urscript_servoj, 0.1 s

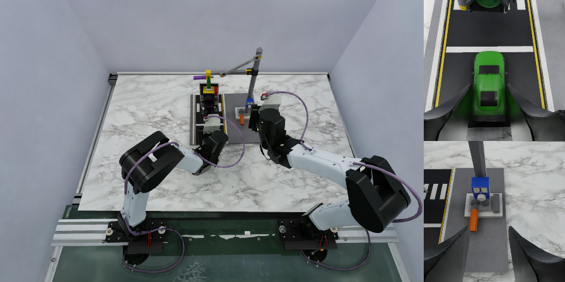R joints 33 84 42 23 31 8, 393 -145 159, 96 1 -27, 1 -100 2, 44. L joints -49 114 49 37 -45 -23, 385 42 29, 94 2 -34, 3 -100 2, 39. Camera -108 40 840, 49 -1 -87, -1 -100 0
servoj([0.5829, 1.4606, 0.7407, 0.4017, 0.5472, 0.1456]) # right
rq_move(125) # right
servoj([-0.8522, 1.9960, 0.8629, 0.6425, -0.7815, -0.3983]) # left
rq_move(139) # left

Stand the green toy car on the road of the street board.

rq_move(123) # right
servoj([-0.8561, 1.9896, 0.8540, 0.6376, -0.7797, -0.4001]) # left
rq_move(255) # left
